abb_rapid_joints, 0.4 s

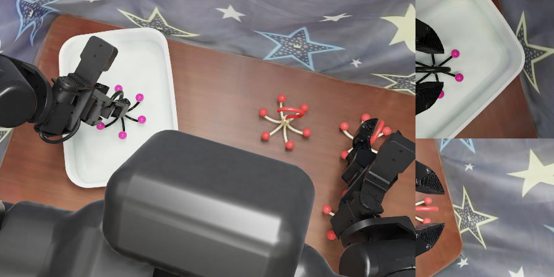R joints 37 -23 7 -131 -34 22 -41, 348 -288 191, 79 -25 -56, -31 -95 0, 41. L joints 101 106 51 -123 92 13 36, 309 263 129, 38 -14 -91, -34 -94 0, 41. Camera 38 -6 1179, 21 5 -98, 23 -97 0
T_ROB_R: MoveAbsJ [37.1,-23.2,6.6,-131.5,-34.2,21.9,-41.2], vmax, fine, tool0;
T_ROB_R: g_MoveTo 41.2;
T_ROB_L: MoveAbsJ [100.6,106.1,51.0,-123.1,92.2,13.4,35.7], vmax, fine, tool0;
T_ROB_L: g_MoveTo 41.0;

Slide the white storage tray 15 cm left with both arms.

T_ROB_R: MoveAbsJ [38.0,-23.9,8.3,-134.1,-37.6,25.3,-39.6], vmax, fine, tool0;
T_ROB_R: g_MoveTo 42.0;
T_ROB_L: MoveAbsJ [95.4,99.9,52.5,-130.4,94.0,20.9,38.1], vmax, fine, tool0;
T_ROB_L: g_MoveTo 41.7;
